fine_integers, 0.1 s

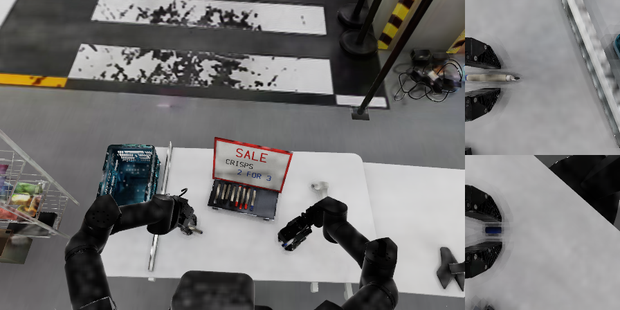R 366 -265 19, -19 28 -94, 82 58 0, 29. L 424 135 16, -7 -16 -99, 93 -37 -1, 29. Camera 35 -28 1380, 48 0 -88, 2 -100 2
36636,-26451,1889,-13032,-25095,-2268,2943,42377,13469,1625,25164,17090,-2245,2891

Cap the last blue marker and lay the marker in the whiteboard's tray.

36418,-26500,1712,-12985,-25093,-2228,3050,42391,13483,1631,25155,17093,-2227,3012
